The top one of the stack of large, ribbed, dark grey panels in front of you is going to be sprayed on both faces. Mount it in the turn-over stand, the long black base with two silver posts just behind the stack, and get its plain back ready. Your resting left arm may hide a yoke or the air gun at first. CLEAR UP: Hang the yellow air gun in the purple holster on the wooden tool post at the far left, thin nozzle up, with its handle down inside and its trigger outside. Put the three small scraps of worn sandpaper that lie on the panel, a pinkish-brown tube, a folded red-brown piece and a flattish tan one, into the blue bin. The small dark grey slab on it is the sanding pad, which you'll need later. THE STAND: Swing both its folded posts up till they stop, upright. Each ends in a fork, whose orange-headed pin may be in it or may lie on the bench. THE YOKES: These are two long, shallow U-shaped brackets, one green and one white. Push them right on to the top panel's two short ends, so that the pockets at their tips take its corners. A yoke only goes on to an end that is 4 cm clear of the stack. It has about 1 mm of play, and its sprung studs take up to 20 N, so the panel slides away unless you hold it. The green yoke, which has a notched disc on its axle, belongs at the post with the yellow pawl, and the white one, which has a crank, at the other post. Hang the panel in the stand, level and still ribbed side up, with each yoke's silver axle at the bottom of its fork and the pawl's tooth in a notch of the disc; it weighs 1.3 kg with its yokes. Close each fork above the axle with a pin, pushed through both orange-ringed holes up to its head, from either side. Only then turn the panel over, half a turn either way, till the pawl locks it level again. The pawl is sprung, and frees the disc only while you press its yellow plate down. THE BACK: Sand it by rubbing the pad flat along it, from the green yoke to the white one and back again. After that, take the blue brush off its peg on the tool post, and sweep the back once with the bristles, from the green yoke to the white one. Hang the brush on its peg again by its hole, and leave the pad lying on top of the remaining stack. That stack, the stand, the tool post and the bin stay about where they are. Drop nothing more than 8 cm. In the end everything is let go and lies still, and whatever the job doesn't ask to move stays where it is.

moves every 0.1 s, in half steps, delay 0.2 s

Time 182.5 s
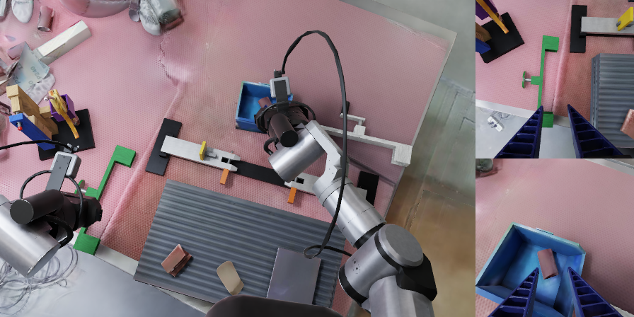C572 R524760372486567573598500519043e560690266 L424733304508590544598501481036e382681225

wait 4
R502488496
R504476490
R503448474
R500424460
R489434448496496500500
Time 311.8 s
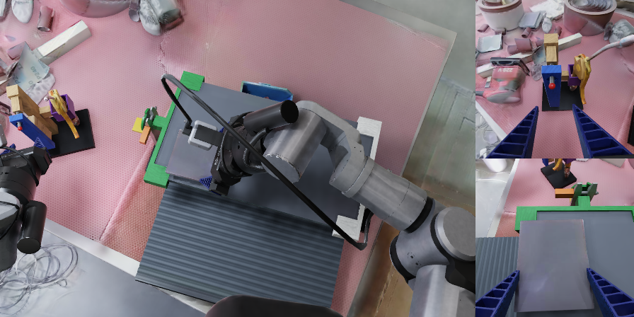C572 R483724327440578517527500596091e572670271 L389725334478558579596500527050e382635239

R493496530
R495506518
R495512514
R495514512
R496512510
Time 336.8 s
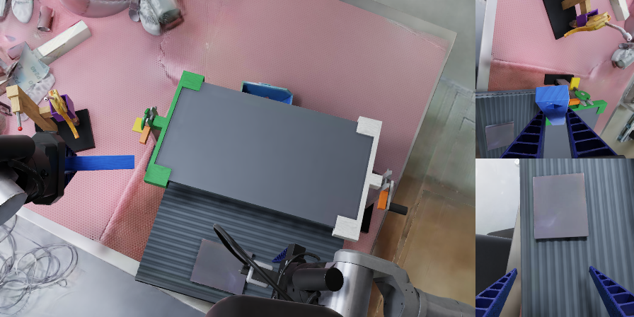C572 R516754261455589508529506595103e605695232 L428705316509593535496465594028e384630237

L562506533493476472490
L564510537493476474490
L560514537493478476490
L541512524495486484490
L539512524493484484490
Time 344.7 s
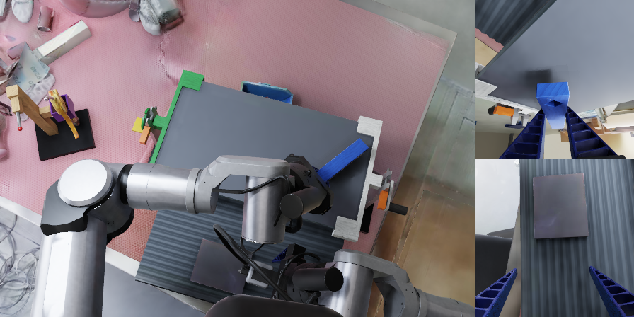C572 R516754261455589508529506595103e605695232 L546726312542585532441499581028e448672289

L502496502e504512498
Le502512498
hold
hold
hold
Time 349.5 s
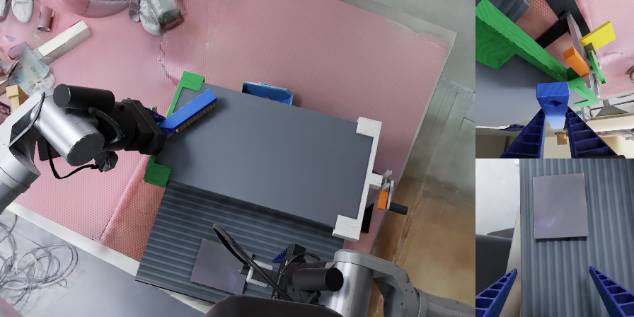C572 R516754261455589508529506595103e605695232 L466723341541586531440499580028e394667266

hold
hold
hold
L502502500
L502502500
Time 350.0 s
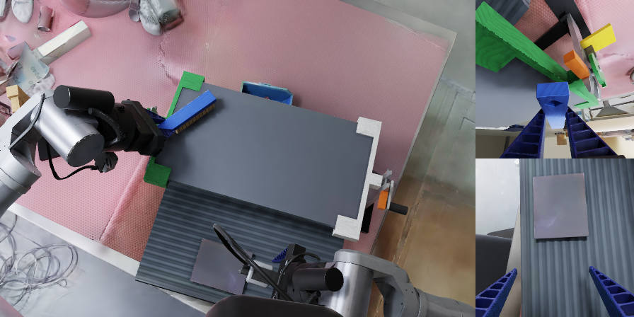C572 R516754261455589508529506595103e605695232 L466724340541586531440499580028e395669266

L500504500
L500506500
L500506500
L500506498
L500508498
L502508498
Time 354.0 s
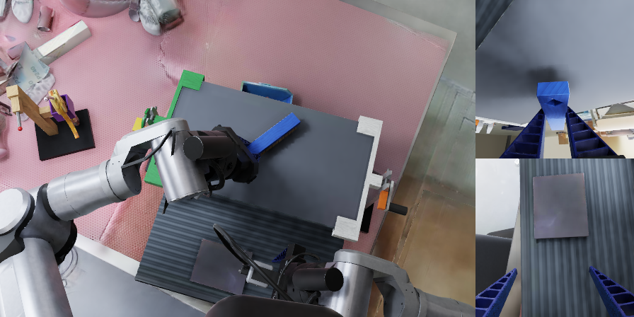C572 R516754261455589508529506595103e605695232 L513726327541586531440499580028e423681281

L557504479
L557504481
L557504481
L557504481
L557504483
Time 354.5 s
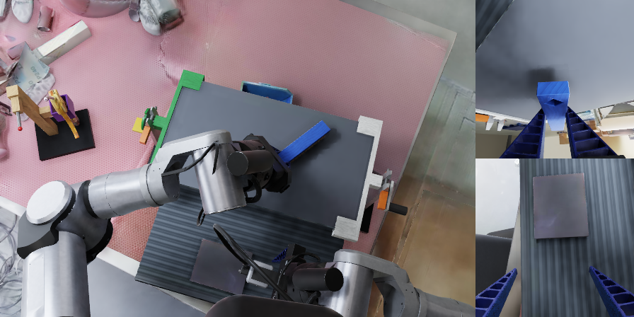C572 R516754261455589508529506595103e605695232 L529726322541586531440499580028e436683284

L553504483
L543504486e544512496
L533504488e536514494
L518504493
L512504497
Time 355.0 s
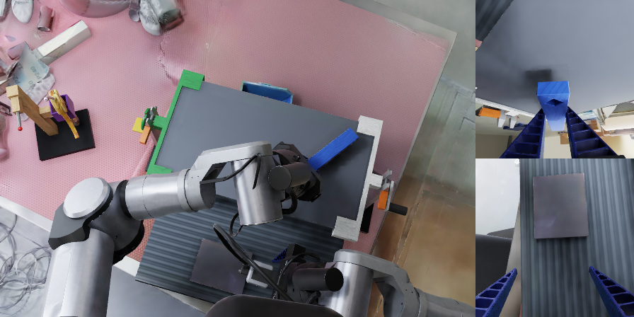C572 R516754261455589508529506595103e605695232 L542726318541586531441499580028e448684284

L516504495
L518504493
L514504495
L512504495
L512504495
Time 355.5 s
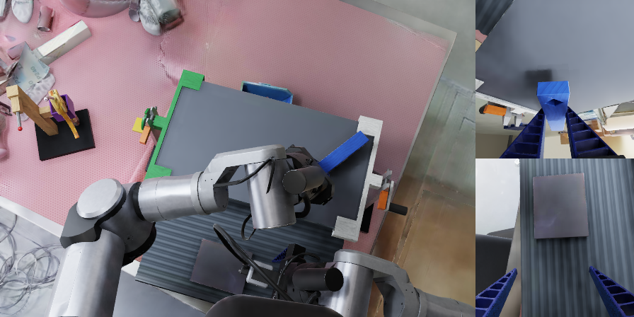C572 R516754261455589508529506595103e605695232 L546726317541586531440499580028e453684284

L512504495
L508504498
L504504498
L500504498
L498504500
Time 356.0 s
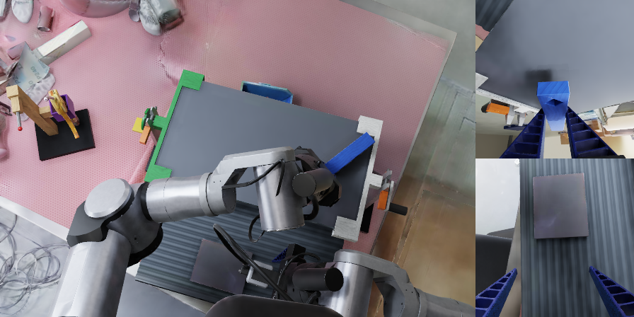C572 R516754261455589508529506595103e605695232 L549726316541586531440499580028e456684284

L498504500
L498504500
L498504500
L498504500
L498504500
L498492500
L498480500
L498450500
L500424504
L476430503506504502490
L448450501506508508490
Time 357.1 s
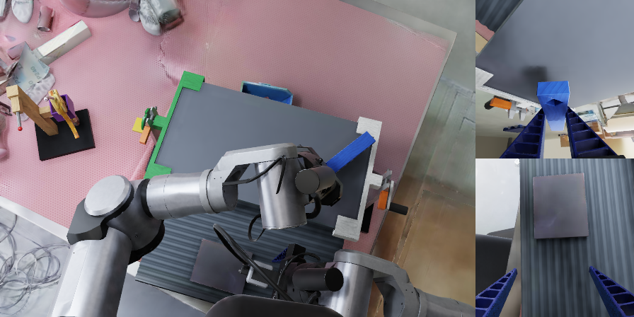C572 R516754261455589508529506595103e605695232 L548718315540587530440499580028e455681285

L444466499504510510490
L444474501506510510490
L436484499507510512490
L432488497505510512490e442472507
L456492500504508506490e454470506
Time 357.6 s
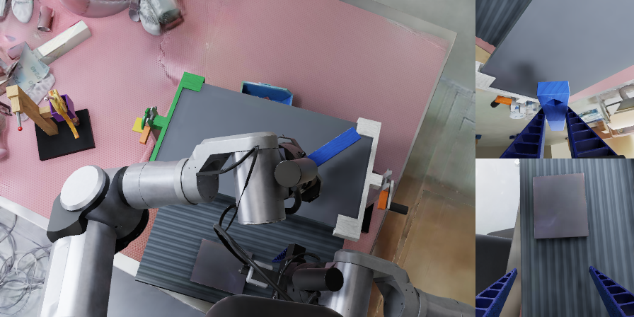C572 R516754261455589508529506595103e605695232 L533711315534589531448490585028e447674288

L454492502506508508490
L440492495505512512490
L430490497505512512490
L456490500504506506490
L456492500504506508490e458466498
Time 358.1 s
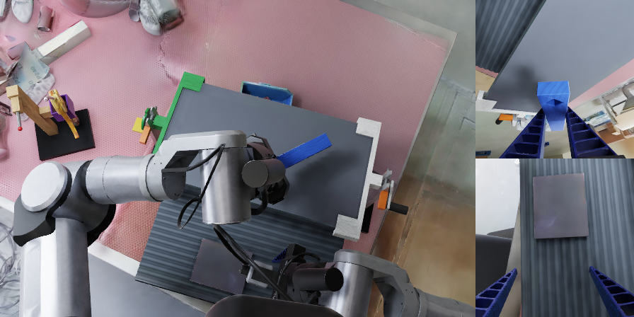C572 R516754261455589508529506595103e605695232 L516710314527591531458482589028e434668288

L440492497505510512490e444456495
L428490499507512514490
L456492498504508508490
L456492498504506508490
L440492497504510510490e449468482
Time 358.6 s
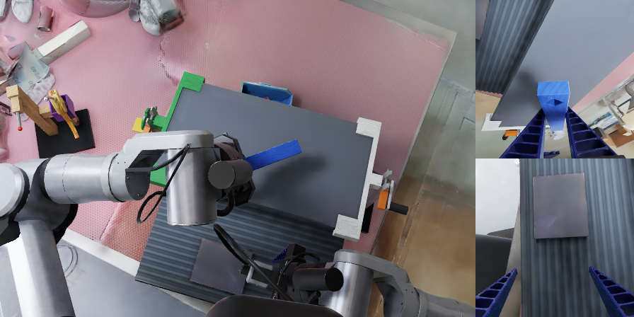C572 R516754261455589508529506595103e605695232 L502708314521592532467476591028e422661286

L428490499507512512490e439462475
L454492500504508508490
L456494496504508508490
L440492497505510512490
L430490497505510514490
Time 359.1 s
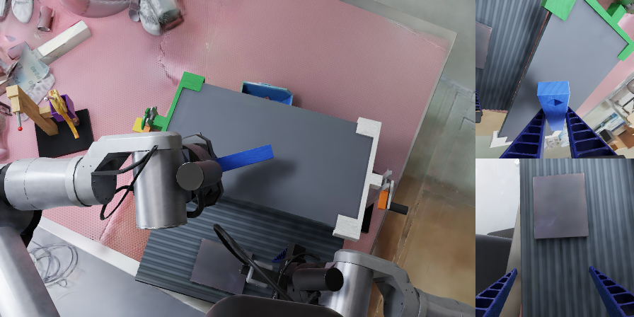C572 R516754261455589508529506595103e605695232 L487707313515593534478470593028e411655281

L456492498504506508490e465474476
L456494498504508508490e463472472
L440494497505512512490
L428492497507510512490
L456492498504506506490
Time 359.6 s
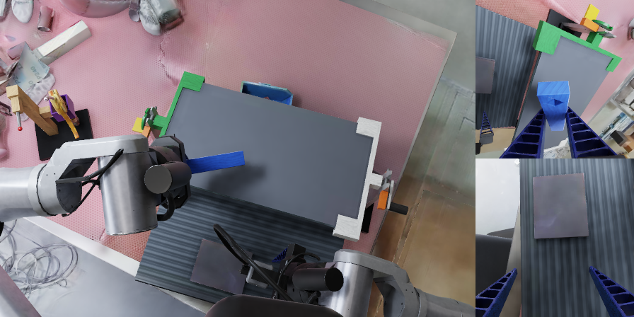C572 R516754261455589508529506595103e605695232 L471706312508593536490465593028e401650273

L456494498504506508490
L442492497505512512490
L430492497505512514490
L456494500504506508490
L456494498504506508490
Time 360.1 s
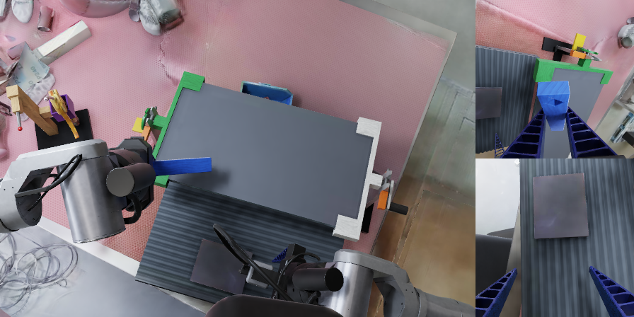C572 R516754261455589508529506595103e605695232 L458705312503592538501462592028e392644263

L440492497507512512490
L428492497507510514490
L456494496502506508490
L456496498502508508490
L440494501507512512490
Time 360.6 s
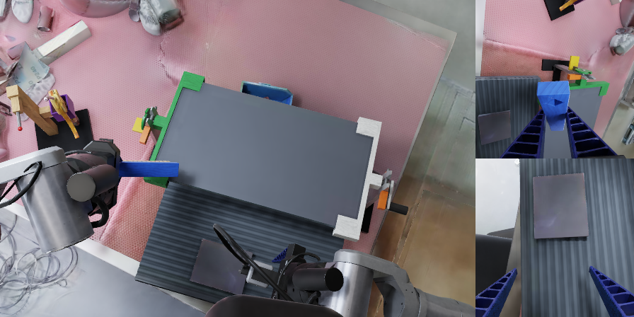C572 R516754261455589508529506595103e605695232 L443703311497591542512459590028e386635248

L426496498507510516490
L454500496503508512490
L454506500503510514490
L440508507507516520490
L440508505507514518490
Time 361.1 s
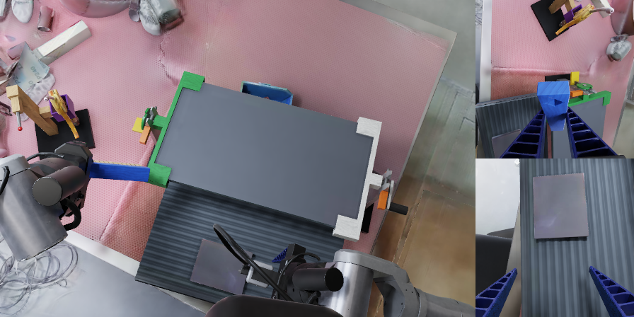C572 R516754261455589508529506595103e605695232 L428703312491588547527457586028e385626236

L446514507507516520490e509472472
L439520513509522526490
L443528513507524528490
L447530513507522528490
L455532514507524528490
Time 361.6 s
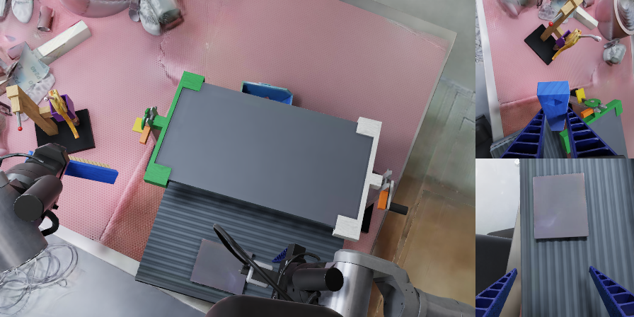C572 R516754261455589508529506595103e605695232 L414707315482581555549459577028e386621231

L457534516507524528490
L463538518507524528490
L463538520507522528490
L463536520509522528490
L461536520509522528490
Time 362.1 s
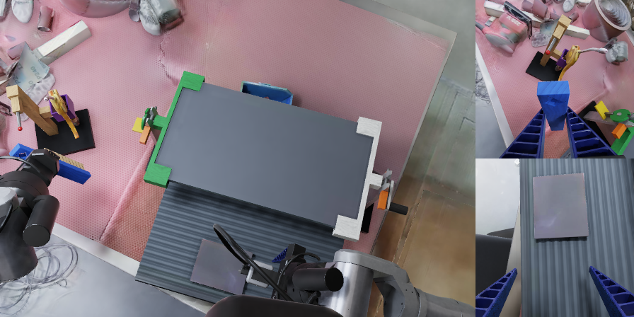C572 R516754261455589508529506595103e605695232 L402715321476570567575470559028e385624233

L461538518507522526490
L461536520507522526490
L465536520507520526490
L473532517507518522490
L477526515505514516490
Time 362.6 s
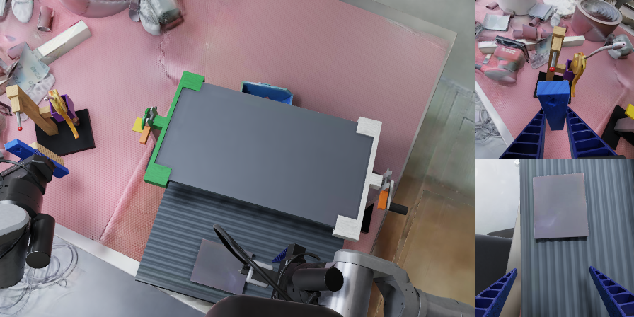C572 R516754261455589508529506595103e605695232 L393723327475558578591486539028e383631238

L485522515503510514490
L493516514504508510490
L497512512504506508490
L494512508502506508490
L498510510502506508490
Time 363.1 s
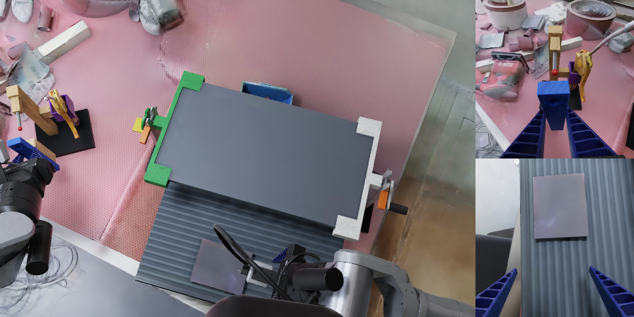C572 R516754261455589508529506595103e605695232 L389729331476552582595496530028e382638241

L498510510502506506490
L498510510502506506490
L496508506502504506490
L500502504
hold
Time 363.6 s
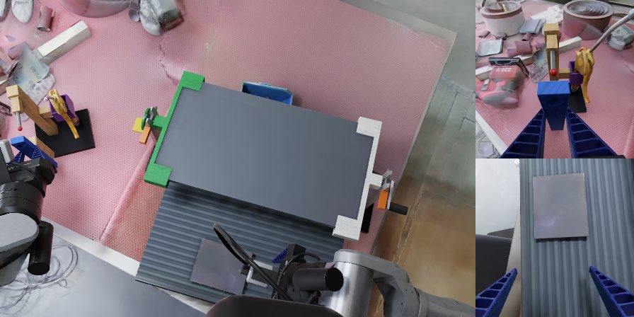C572 R516754261455589508529506595103e605695232 L389732333477549584597501525028e381642242

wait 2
L500498504
L500498506
L498498510
L499498514
L499498518
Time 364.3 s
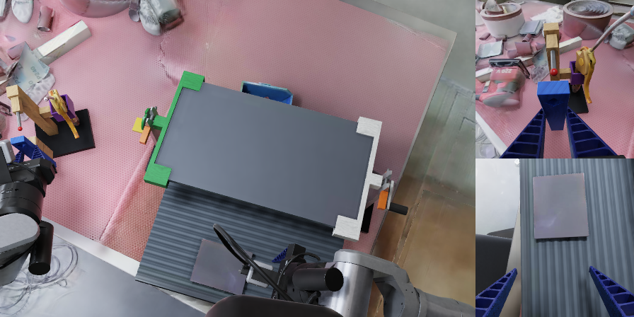C572 R516754261455589508529506595103e605695232 L388732334477549584597502525028e381643243

L499496518
L499496512500500498490
L499496512
L499496514
L499496518
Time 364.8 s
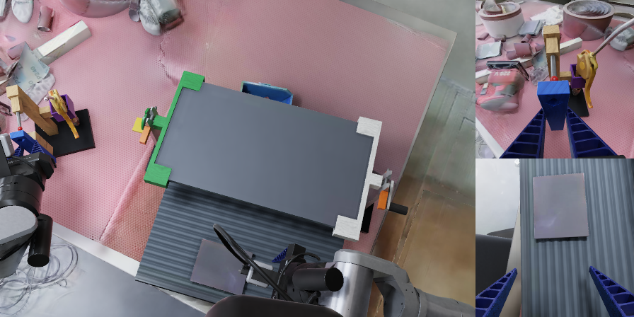C572 R516754261455589508529506595103e605695232 L387732337477549584597501525028e381644243

L499498516
L499496516
L499496516
L497496518
L497496518
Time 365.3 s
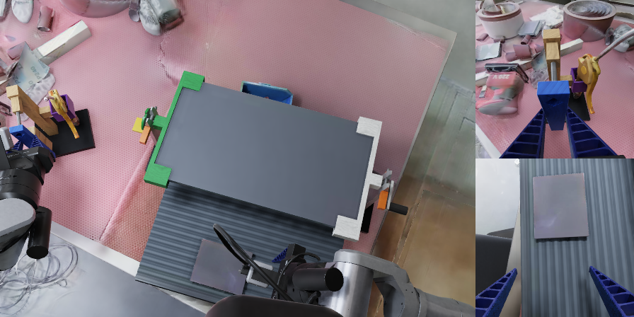C572 R516754261455589508529506595103e605695232 L387732340477549584597501525028e382645244

L497496516
L499494516
L497496516
L497496518
L499496516
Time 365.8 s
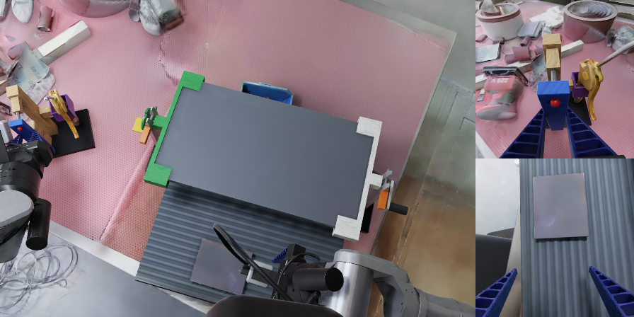C572 R516754261455589508529506595103e605695232 L386732344477549584597501525028e382646245

L499494516
L501496512
L500498506
L502498504
L502496502
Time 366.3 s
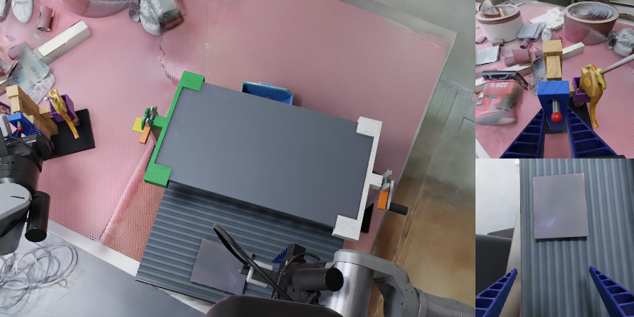C572 R516754261455589508529506595103e605695232 L385732346477549584597501525028e382647246

L502496502
L502496502
L502496502
L502496502
L502496502
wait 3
L500500502
L500502500
L500504500
L500506500
L500504500500498500523
L498502500500498500523
L500502500500500500519
L502504500
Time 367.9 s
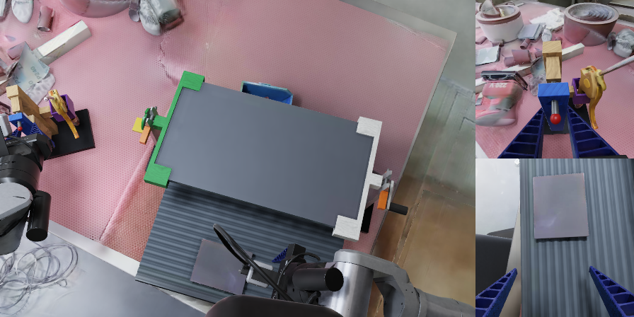C572 R516754261455589508529506595103e605695232 L385732347477549584597501526047e382647246

L502504500
L500504498
hold
L502498490
L503494484
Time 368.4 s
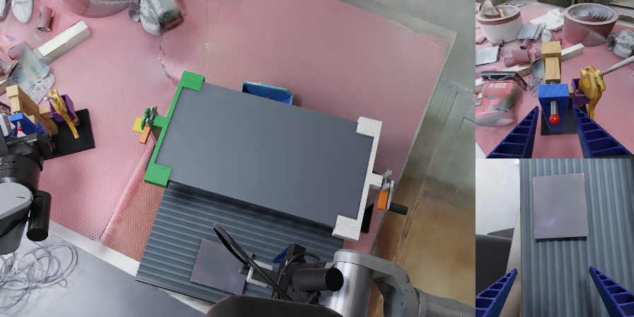C572 R516754261455589508529506595103e605695232 L385732347477549584597501526049e382647246

L508486468
L512482457
L510486461
L508492468
L507492472
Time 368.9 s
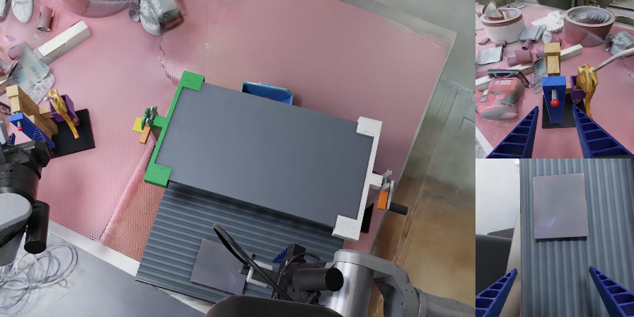C572 R516754261455589508529506595103e605695232 L387727339477548585597500526049e382641243

L507494476
L505496480
L503498482
L503498482
L503498484
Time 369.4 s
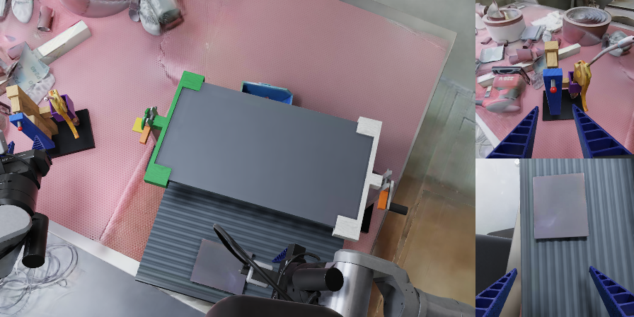C572 R516754261455589508529506595103e605695232 L389724335477548585597500526049e382637240

L501498484
L501500486
L500502490
L500504494
L498506496
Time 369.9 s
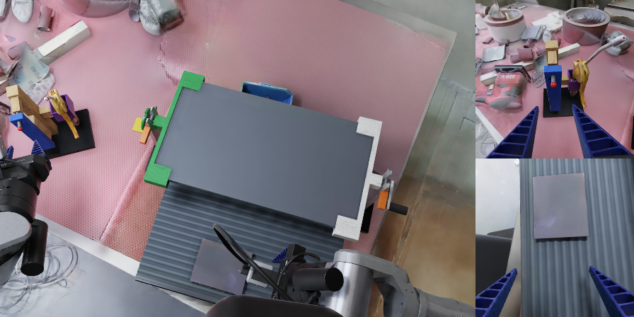C572 R516754261455589508529506595103e605695232 L389723332477548585597500526049e382635239

L500506496
L500506496
L500506496
L500506496
L500506496
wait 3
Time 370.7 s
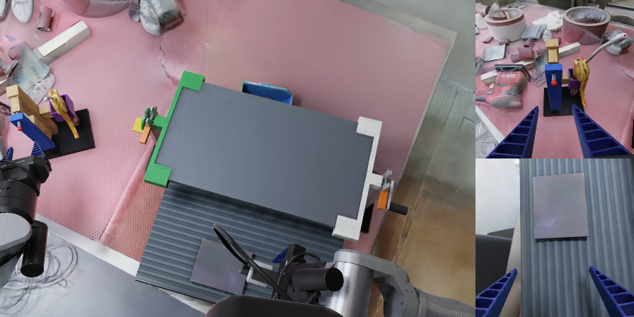C572 R516754261455589508529506595103e605695232 L389724332477549584597501526049e382635239

hold
hold
hold
hold
hold
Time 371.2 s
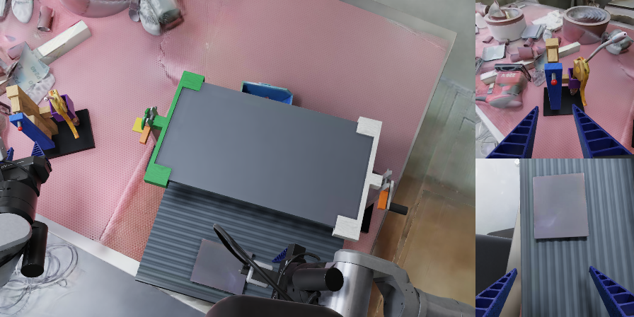C572 R516754261455589508529506595103e605695232 L389724332477549584597501526049e382635239

hold
hold
hold
hold
hold
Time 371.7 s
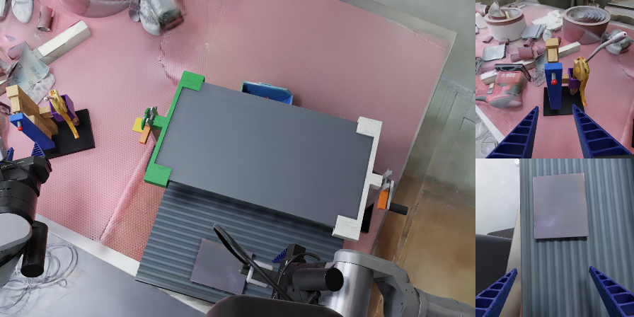C572 R516754261455589508529506595103e605695232 L389724332477549584597501526049e382635239

hold
hold
hold
hold
hold
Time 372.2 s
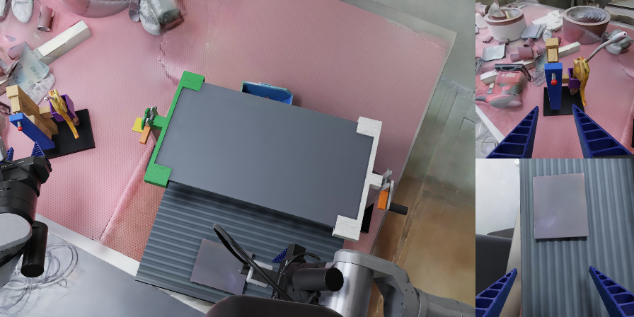C572 R516754261455589508529506595103e605695232 L389724332477549584597501526049e382635239

done
